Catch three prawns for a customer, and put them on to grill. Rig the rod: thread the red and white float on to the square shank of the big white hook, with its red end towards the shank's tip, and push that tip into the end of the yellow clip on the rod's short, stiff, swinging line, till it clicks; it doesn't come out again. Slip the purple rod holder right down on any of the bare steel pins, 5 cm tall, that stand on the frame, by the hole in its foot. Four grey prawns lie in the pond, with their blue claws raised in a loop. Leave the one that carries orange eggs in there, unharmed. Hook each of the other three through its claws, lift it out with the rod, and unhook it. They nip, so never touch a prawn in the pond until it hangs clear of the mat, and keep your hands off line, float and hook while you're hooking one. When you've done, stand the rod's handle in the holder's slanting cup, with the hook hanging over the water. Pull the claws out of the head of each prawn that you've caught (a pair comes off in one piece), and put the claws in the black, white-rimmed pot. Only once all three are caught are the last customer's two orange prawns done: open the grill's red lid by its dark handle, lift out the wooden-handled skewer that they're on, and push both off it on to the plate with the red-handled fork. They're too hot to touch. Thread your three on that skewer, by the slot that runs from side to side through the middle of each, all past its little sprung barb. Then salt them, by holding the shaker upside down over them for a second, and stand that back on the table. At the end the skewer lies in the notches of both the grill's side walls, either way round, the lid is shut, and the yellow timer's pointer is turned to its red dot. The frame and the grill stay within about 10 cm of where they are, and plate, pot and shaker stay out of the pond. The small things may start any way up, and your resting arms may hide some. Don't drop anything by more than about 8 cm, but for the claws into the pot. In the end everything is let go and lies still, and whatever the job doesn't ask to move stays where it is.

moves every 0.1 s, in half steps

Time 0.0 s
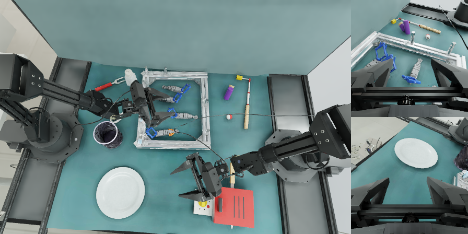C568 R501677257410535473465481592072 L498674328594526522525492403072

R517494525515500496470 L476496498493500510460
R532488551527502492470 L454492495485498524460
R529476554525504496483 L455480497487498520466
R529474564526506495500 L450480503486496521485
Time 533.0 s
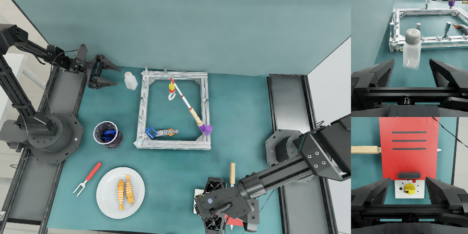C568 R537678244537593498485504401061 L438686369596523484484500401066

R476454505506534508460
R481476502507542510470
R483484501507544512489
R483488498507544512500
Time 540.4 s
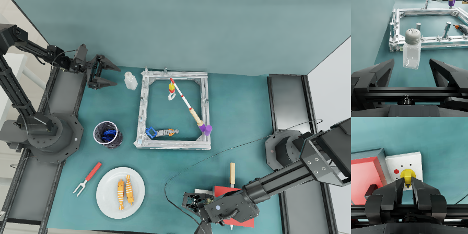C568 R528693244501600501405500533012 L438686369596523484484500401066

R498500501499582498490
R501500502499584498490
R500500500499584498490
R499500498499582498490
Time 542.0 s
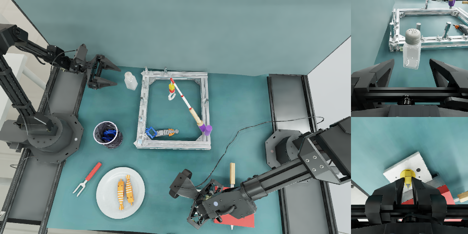C568 R526693242501600502560498580012 L438686369596523484484500401066

R501502494
R504502495
R502500493
R501500494
R501500494
R502502493
R501500494
R502500493
R501500494
R501500494
R501500494
R501500494
R501500494500500500514
R501500494500500500510
R502500493500500500507
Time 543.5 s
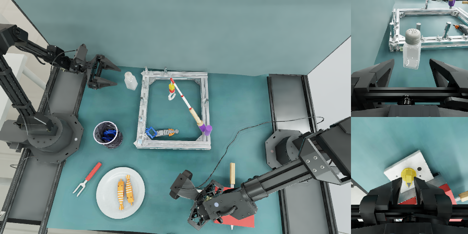C568 R527693241501600501560498580022 L438686369596523484484500401066

R500500497
hold
hold
R497472502
R498444501
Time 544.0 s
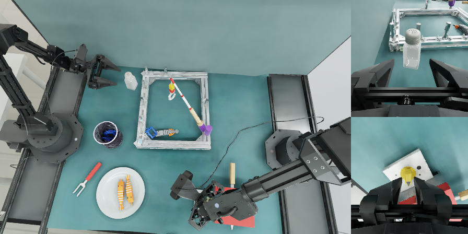C568 R528693241502600502560497580021 L438686369596523484484500401066

R496408501
R492378499496502505500
R508382527496502505500
R526398553498502507500
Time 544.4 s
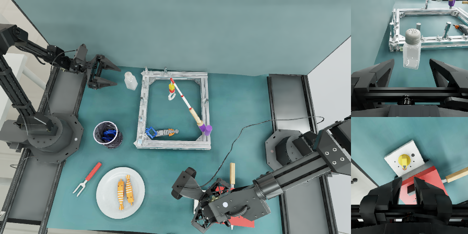C568 R530677243503600502560497580021 L438686369596523484484500401066

R536430573
R541458580
R540474575
R540478572
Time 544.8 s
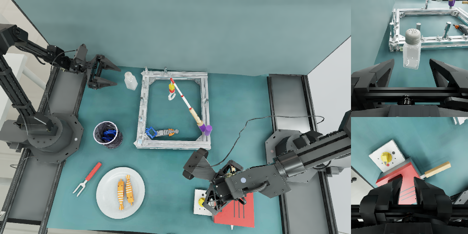C568 R537670254501600501560498580021 L438686369596523484484500401066

R542478574
R538480569
R526486551
R522488541
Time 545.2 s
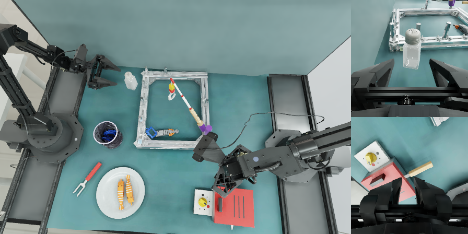C568 R543667264501600501560499580021 L438686369596523484484500401066

R521490537
R521490537
R516490533
R512492529
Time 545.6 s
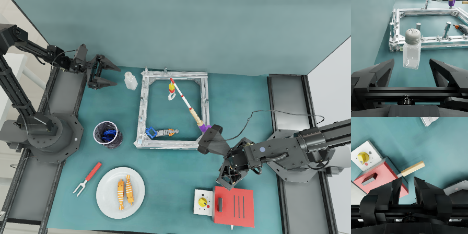C568 R547666269501600501560499580021 L438686369596523484484500401066

R511494524
R510494523
R507494522
R507494520
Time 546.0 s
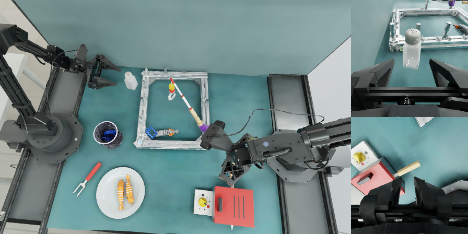C568 R548665272501600501560499580021 L438686369596523484484500401066

R507496520
R505498516
R501498512
R500500507
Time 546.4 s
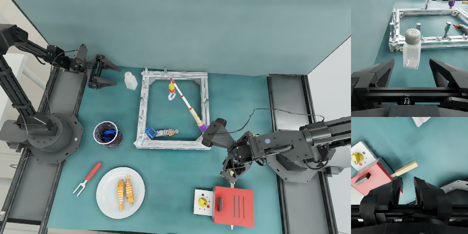C568 R549665273501600501561499580021 L438686369596523484484500401066

R499498508
R499498506
R498498507
R499498506
R499498506
R499498506
R499498506
R499500506
R499498508
R499500506
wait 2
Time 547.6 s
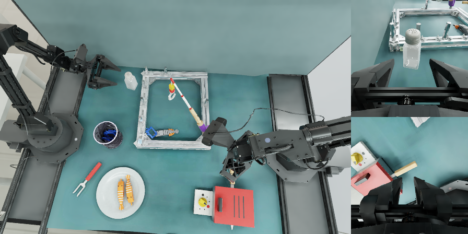C568 R549665273501600501561499579021 L438686369596523484484500401066

hold
hold
hold
hold
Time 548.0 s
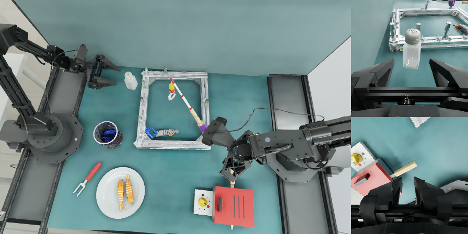C568 R549665274501600501561499579021 L438686369596523484484500401066

hold
hold
hold
hold
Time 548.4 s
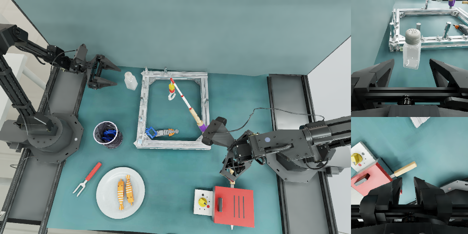C568 R549665274501600501561499579021 L438686369596523484484500401066

hold
hold
hold
hold
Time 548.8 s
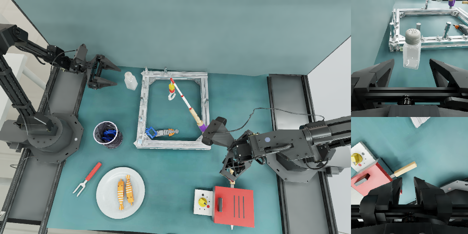C568 R549665274501600501561499579021 L438686369596523484484500401066

done
